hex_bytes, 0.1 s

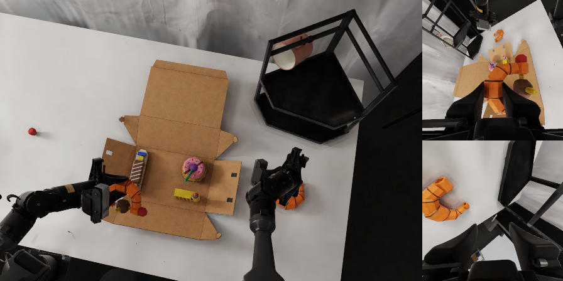R 247 1133 241, 58 70 42, 15 -59 79, 66. L -227 1043 180, 73 62 29, -11 53 -84, 35. Camera 1272, 0 96 28, 100 0 0

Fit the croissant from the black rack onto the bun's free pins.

85F7A87E08727DC72C55E800800800800800800FFF
